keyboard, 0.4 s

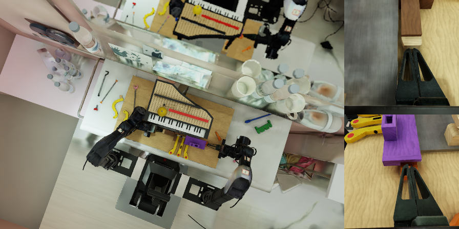R 209 1190 -99, -90 35 26, 29 2 96, 0. L -65 1211 -18, 82 51 -26, -29 -1 -96, 0. Camera 1296, 0 100 6, 100 0 0

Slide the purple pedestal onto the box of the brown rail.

R> a12 f1 w4 q1
